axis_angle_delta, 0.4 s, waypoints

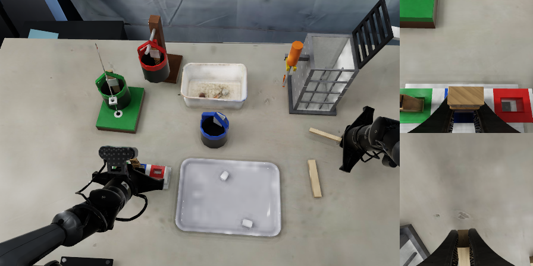R 378 -331 52, 36 1 -93, -87 36 -33, 9. L 274 196 66, 64 -6 -77, -8 -100 0, 17. Camera -3 4 850, 44 5 -90, 5 -100 -3

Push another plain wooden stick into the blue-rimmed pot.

right position: 1.1 -0.9 2.6; rotation: -0.61 -0.44 0.66 23.0; gripper: 0.0
left gripper: 0.0
